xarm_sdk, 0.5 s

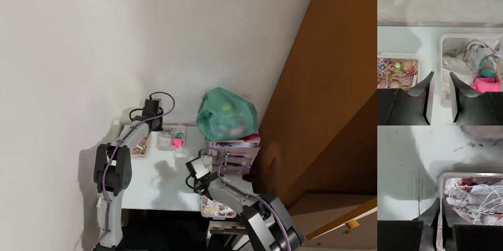R 284 -81 40, 55 0 -84, 0 -100 0, 3. L 578 153 106, 73 1 -68, 1 -100 0, 22. Camera -92 -40 868, 67 3 -74, 4 -100 -1
right.set_servo_cartesian([283.7, -81.1, 39.6, 180.0, -33.1, -0.1])
right.set_gripper_position(30)
left.set_servo_cartesian([577.9, 152.9, 106.3, -180.0, -47.0, 0.4])
left.set_gripper_position(218)

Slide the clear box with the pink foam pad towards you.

right.set_servo_cartesian([281.0, -88.3, 39.1, 179.1, -33.8, 0.9])
right.set_gripper_position(193)
left.set_servo_cartesian([576.9, 153.8, 61.6, -179.9, -46.9, 0.4])
left.set_gripper_position(220)
